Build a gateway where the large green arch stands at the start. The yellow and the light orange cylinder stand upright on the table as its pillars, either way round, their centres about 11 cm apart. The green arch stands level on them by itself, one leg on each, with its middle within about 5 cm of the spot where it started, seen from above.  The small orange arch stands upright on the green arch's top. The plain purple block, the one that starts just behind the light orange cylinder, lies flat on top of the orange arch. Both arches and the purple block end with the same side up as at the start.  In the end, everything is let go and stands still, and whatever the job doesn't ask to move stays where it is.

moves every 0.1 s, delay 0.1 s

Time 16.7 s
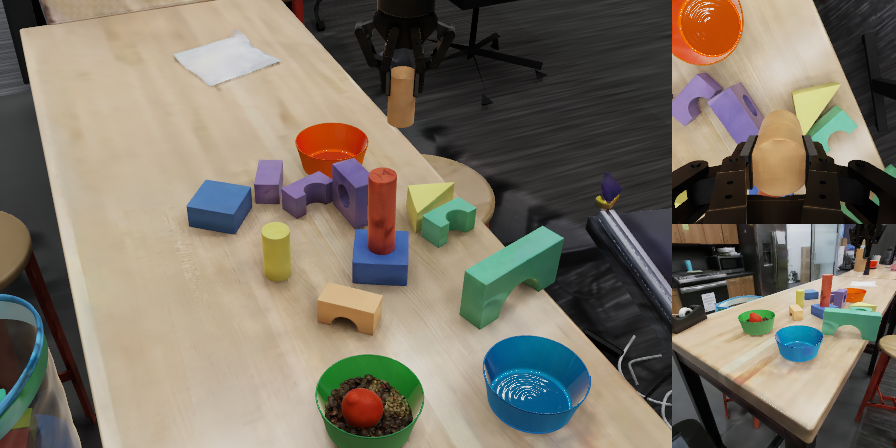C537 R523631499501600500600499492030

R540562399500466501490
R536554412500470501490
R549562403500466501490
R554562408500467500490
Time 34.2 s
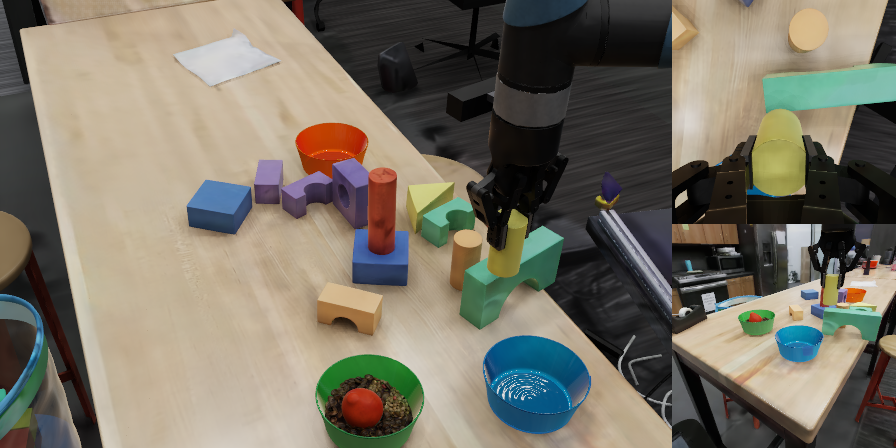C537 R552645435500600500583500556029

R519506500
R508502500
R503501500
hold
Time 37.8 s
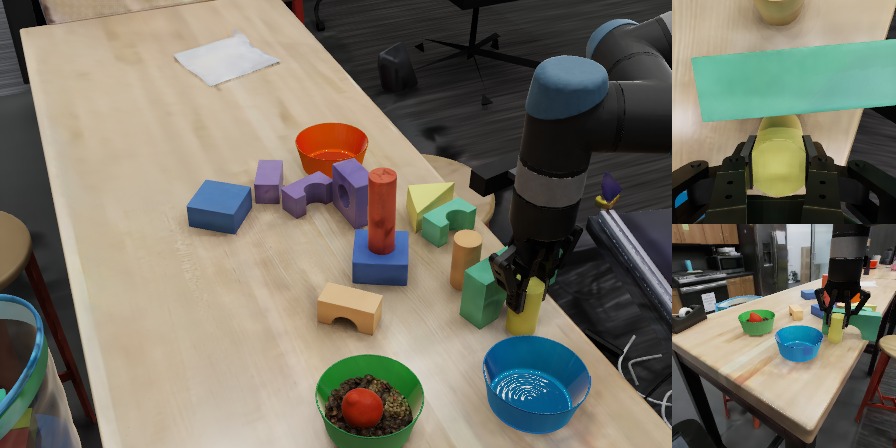C537 R559670434500600500583500556032

R500499500500500500508
hold
hold
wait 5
R500494500500500500522
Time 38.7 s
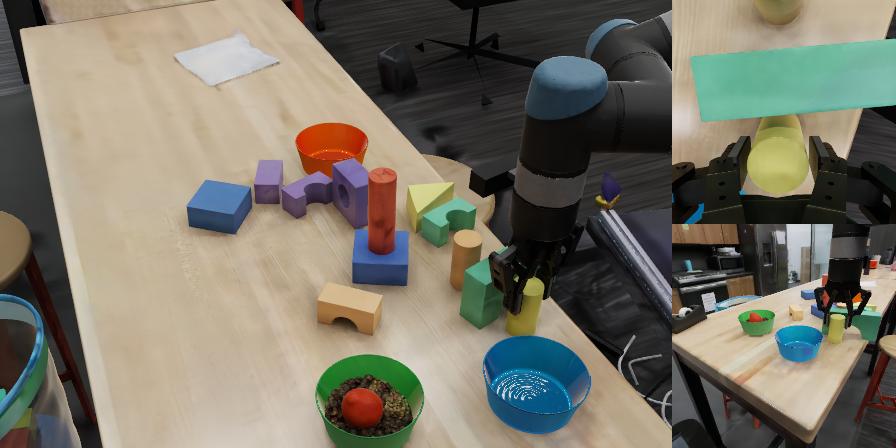C537 R559670434500600500583500556042

R500488500500500500522
R500483500500500500522
R500479500500500500522
R500477500500500500507
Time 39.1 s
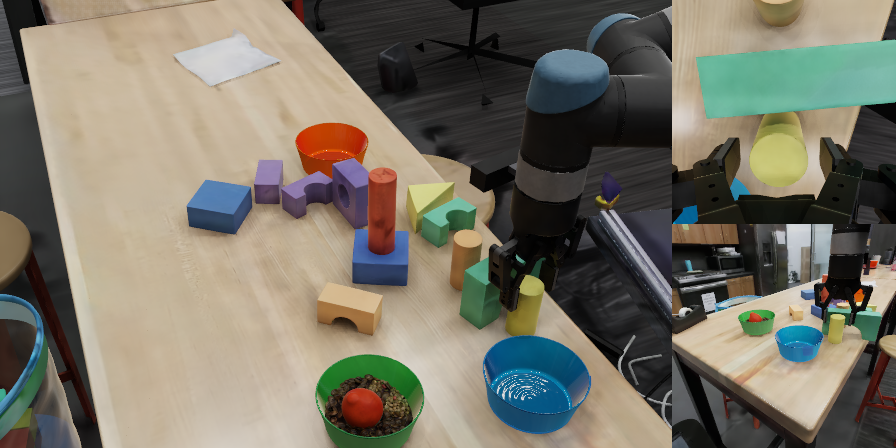C537 R559667434500600500583500556060

R500476500
R500478500
R500484500
R500489500
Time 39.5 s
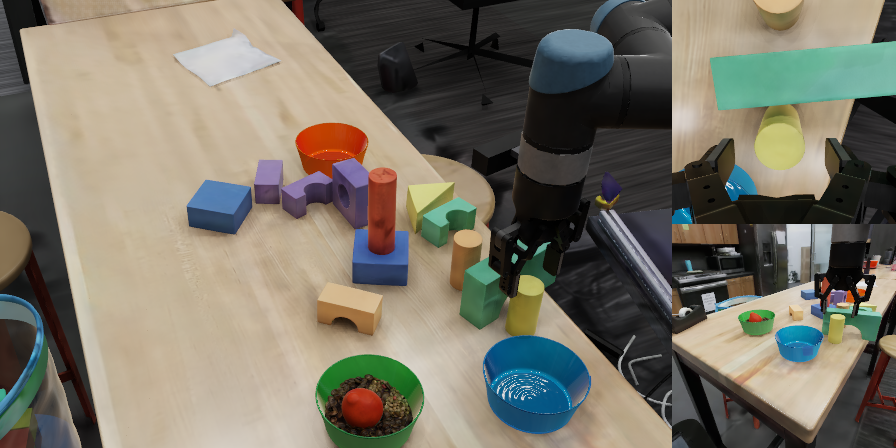C537 R559662434500600500583500556064

R500494500
R500497500
hold
hold
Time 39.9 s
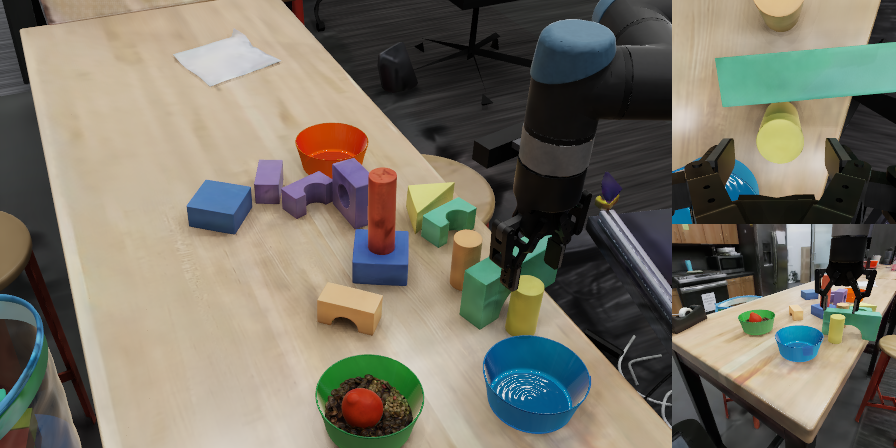C537 R559660434500600500583500556064

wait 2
R500501500500501500500
R500500502500505500500
R500500505500511500500
R500500508500519500500
R501500512500527500500
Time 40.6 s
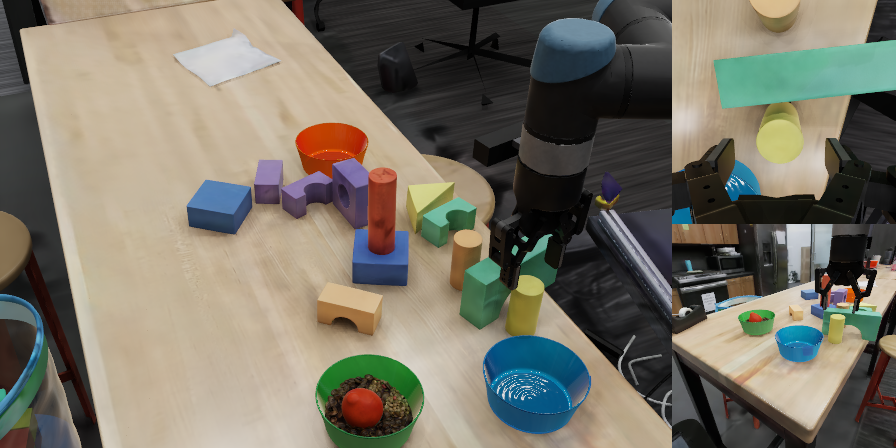C537 R559659435500600500585500553064

R501500515500534500500
R502500518500540500500
R502500520500545499500
R503500521500549499500
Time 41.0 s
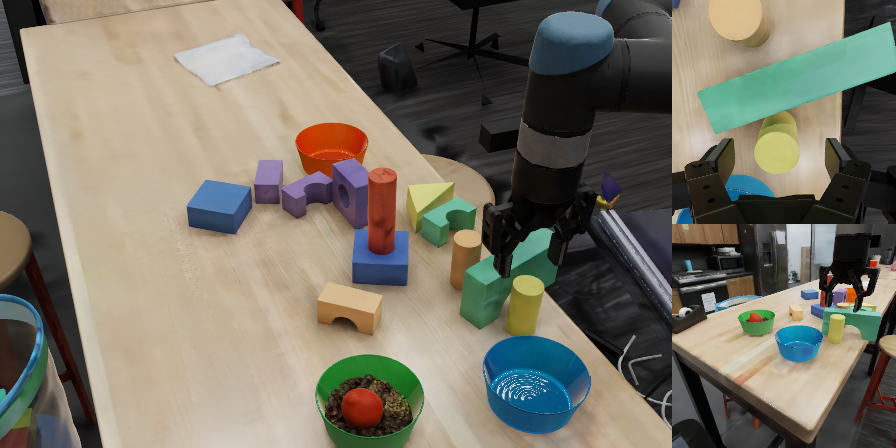C537 R559659438499600500596501529064

R503501522500552499500
R504501523500554499500
R504501523500555499500
R505501523500554499500
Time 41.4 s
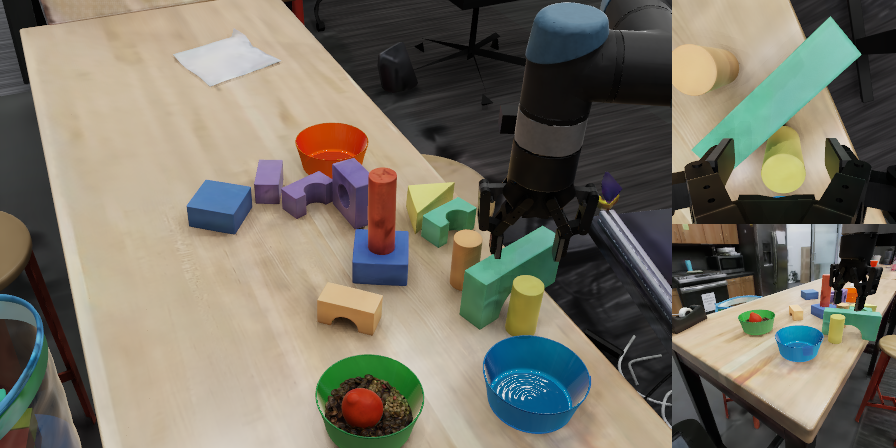C537 R559658444500600500598500482064

R505501522500552500500
R505501520500548500500
R505501518500544500500
R505502515500538499500
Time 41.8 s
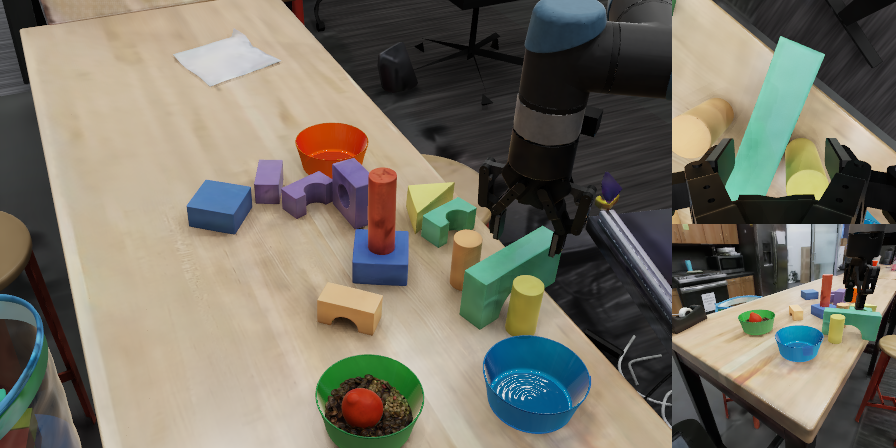C537 R559658448500600500585500447064

R504502512500531499500
R504502509500522499500
R503502506500514499500
R503502504500508500500
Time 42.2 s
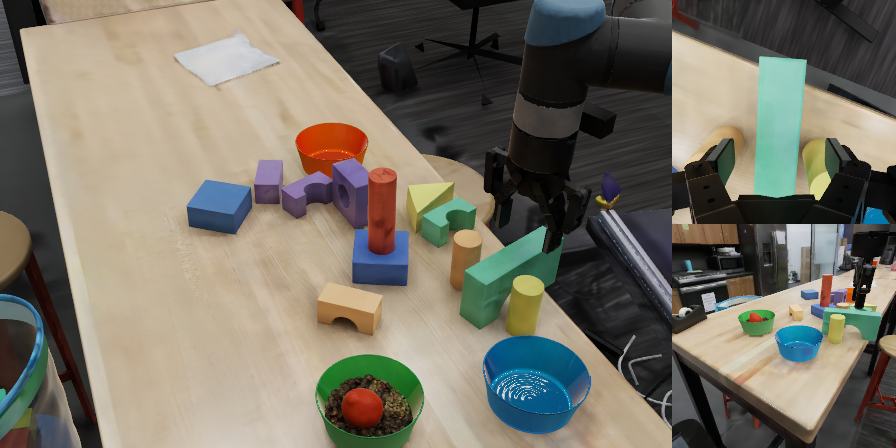C537 R560658451500600500567500426064

R502503502500504500500
R502503501
R502503501
R501502501
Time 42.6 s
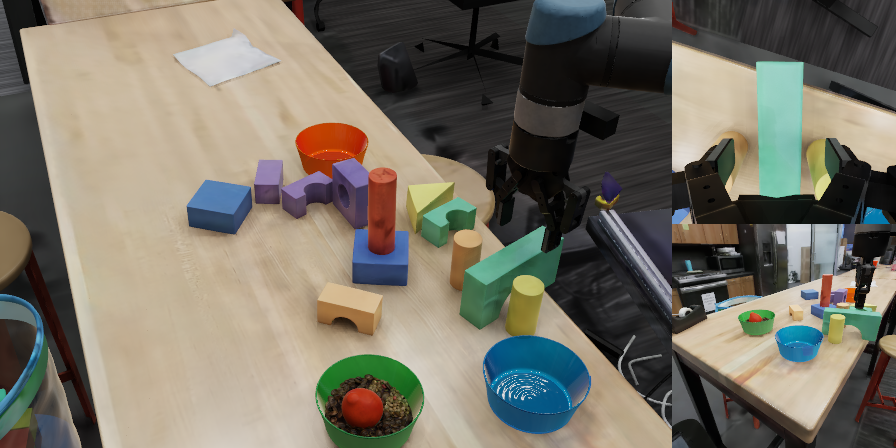C537 R560658452500600500563500423064

hold
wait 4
R500506500
R500512500
R500514500
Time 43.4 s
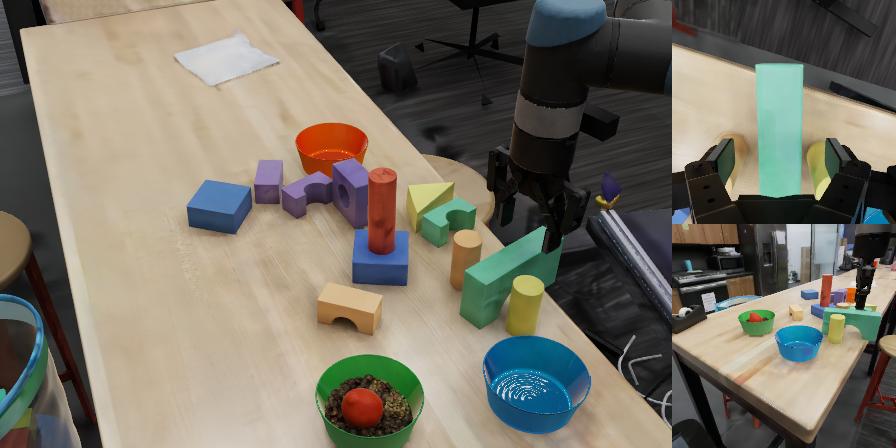C537 R561659452500600500563500423064

R500518500
R500520500
R500522500
R501524500
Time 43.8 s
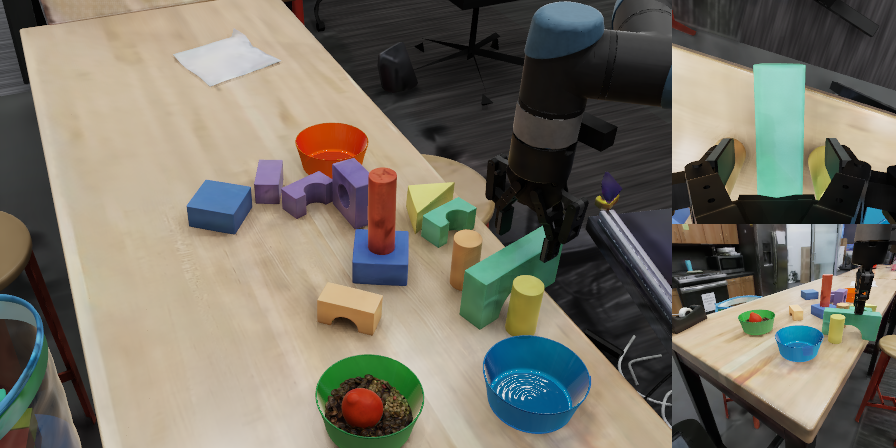C537 R561662452499600500563501423064

R501524500
R501519500
R500514500
R500509500
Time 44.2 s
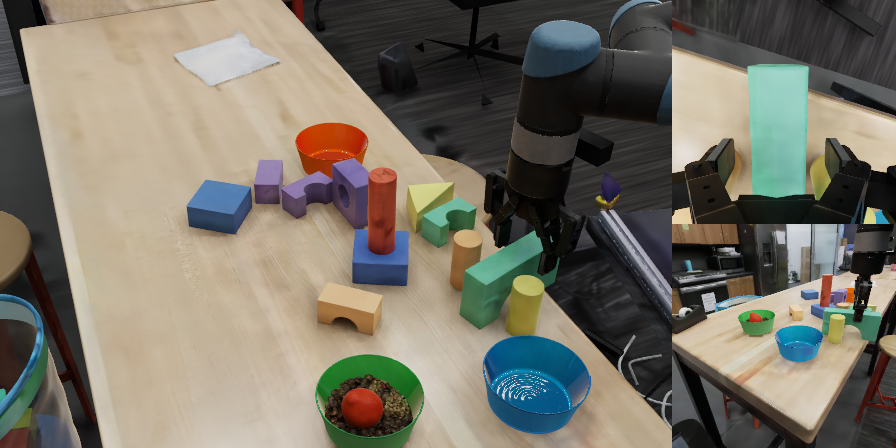C537 R561668452499600500563501423064

R500506500
R500504500
R500503500
R500502500500501499460
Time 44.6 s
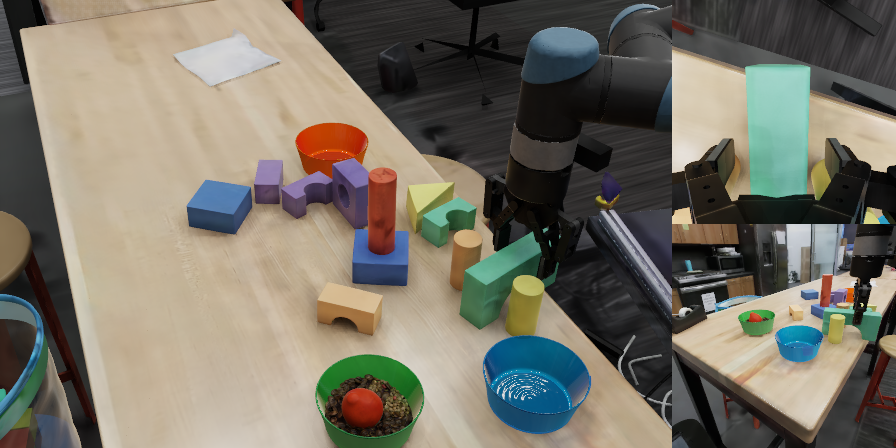C537 R561669452499600500563501423064

R500502500500501499460
R500501500500501499460
hold
R500500500500500500460
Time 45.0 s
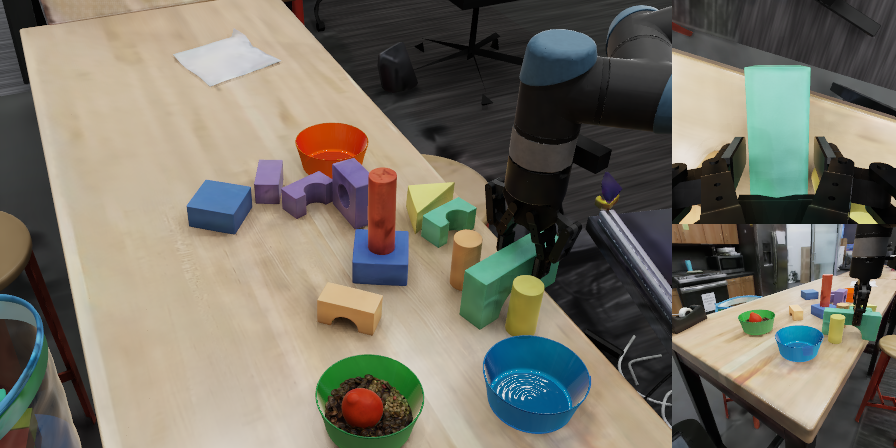C537 R561670452500600500563500422041

R500499500500500500467
R500499500500500500471
R500499500500500500471
R500499500500500500471
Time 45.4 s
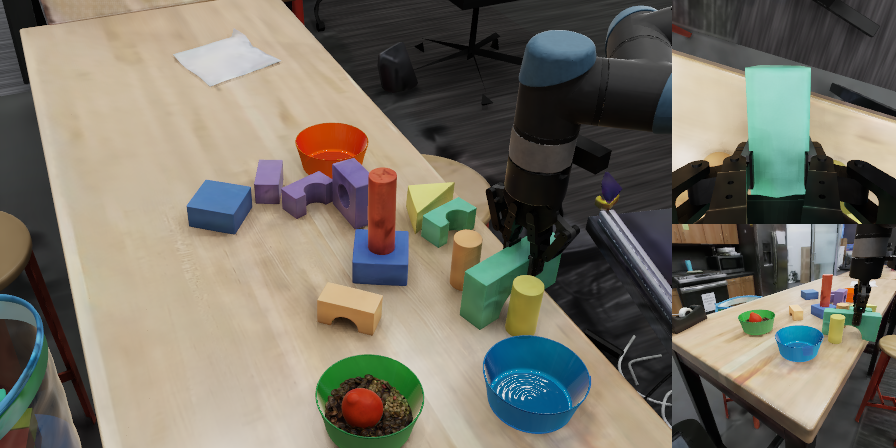C537 R561670452501600500563500422029

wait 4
R499493500
R499487500
R499482500
R500478500
R500476500
R500476500
